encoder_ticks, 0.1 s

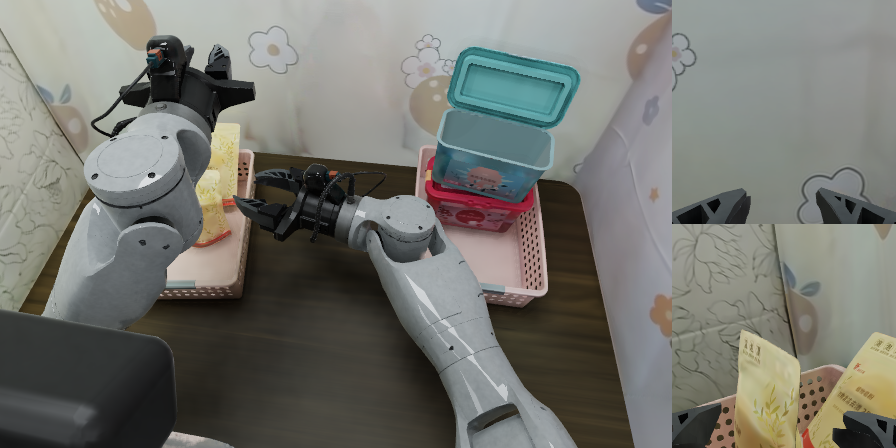R joints -67 -67 54 -85 39 8 47, 442 91 157, 20 98 -2, 96 -20 -20, 55. L joints 67 -77 -56 -132 -43 51 74, 497 133 366, 98 19 -10, 19 -98 0, 29. Camera 47 -128 703, 54 11 -83, 18 -98 -2
1289,1285,2662,1086,2495,2140,2580,55,2806,1174,1407,549,1555,2624,2886,29

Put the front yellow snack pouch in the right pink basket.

1312,1271,2652,1119,2494,2135,2606,55,2806,1174,1407,549,1555,2624,2886,30
